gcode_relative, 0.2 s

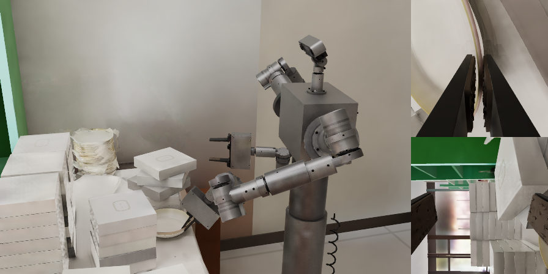R 358 -277 268, 98 -21 0, 1 1 -100, 78. L 484 -58 33, 49 -27 -83, -71 41 -57, 4. Base. Camera 555 1539 990, -9 -94 -34, -100 9 0

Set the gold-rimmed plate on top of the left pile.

T2 G91 G1 X-7.3 Y2.2 Z0.5 A0.2 B0.1 C-0.6 S0.0
